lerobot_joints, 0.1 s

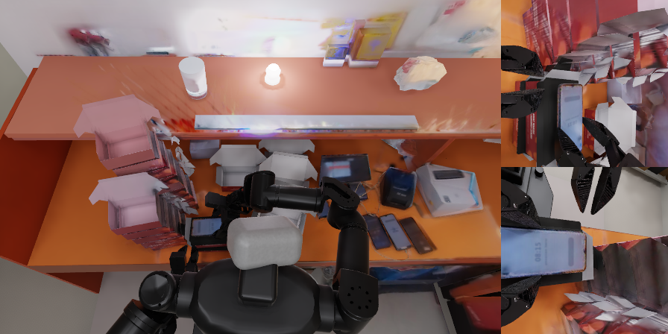R joints -81 -12 91 -101 -64 54 19, 310 186 161, -15 53 -84, 98 17 -7, 74. L joints 81 30 1 -157 24 8 35, 214 260 173, 82 11 -56, 14 -99 1, 18. Camera -101 19 1321, 52 3 -85, 9 -100 2
{"right_j1.pos": -80.6, "right_j2.pos": -11.6, "right_j3.pos": 91.0, "right_j4.pos": -100.7, "right_j5.pos": -63.7, "right_j6.pos": 54.2, "right_j7.pos": 19.3, "right_grip.pos": 80, "left_j1.pos": 81.2, "left_j2.pos": 29.7, "left_j3.pos": 1.3, "left_j4.pos": -156.9, "left_j5.pos": 24.4, "left_j6.pos": 7.8, "left_j7.pos": 34.9, "left_grip.pos": 19}

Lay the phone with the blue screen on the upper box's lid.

{"right_j1.pos": -80.0, "right_j2.pos": -11.4, "right_j3.pos": 91.5, "right_j4.pos": -100.2, "right_j5.pos": -63.2, "right_j6.pos": 53.7, "right_j7.pos": 19.4, "right_grip.pos": 65, "left_j1.pos": 81.2, "left_j2.pos": 29.7, "left_j3.pos": 1.3, "left_j4.pos": -156.9, "left_j5.pos": 24.4, "left_j6.pos": 7.8, "left_j7.pos": 34.9, "left_grip.pos": 21}
